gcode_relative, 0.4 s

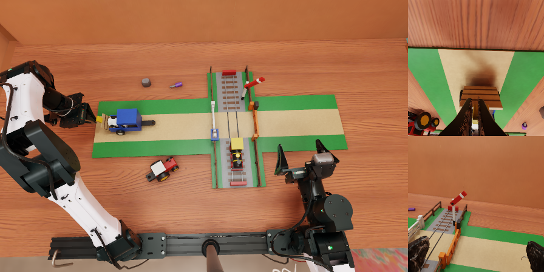R 245 -226 183, 99 9 -5, 9 -99 5, 96. L 384 392 77, 0 -32 -95, 100 3 -1, 8. Camera 61 35 795, 34 -1 -94, -3 -100 0

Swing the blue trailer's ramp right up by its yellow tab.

T2 G91 G1 X-1.4 Y-15.4 Z7.1 A0.1 B0.2 C0.1 S7.9
